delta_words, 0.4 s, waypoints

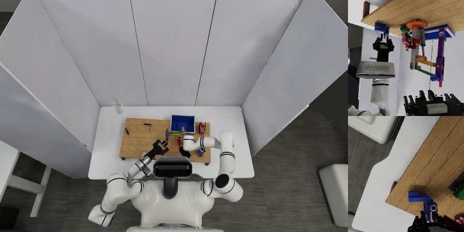R 225 1364 503, 38 90 22, -50 0 87, 20. L -33 1194 468, 72 2 70, -69 11 71, 14. Camera 1510, 2 87 48, 100 -2 0

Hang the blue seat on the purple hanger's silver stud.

R right 3 down 9 away 2 tipaway 0 close 2 L right 0 open 1
